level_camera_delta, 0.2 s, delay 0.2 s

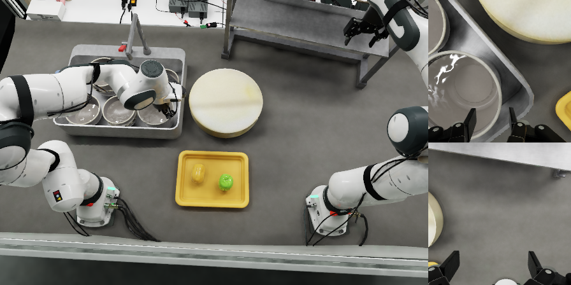R 553 782 690, -1 99 -11, 100 0 -9, 89. L -207 1039 530, -5 100 6, 73 8 -68, 47. Camera 1220, 1 94 35, 100 -1 0

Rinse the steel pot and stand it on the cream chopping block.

L506499505497498499499
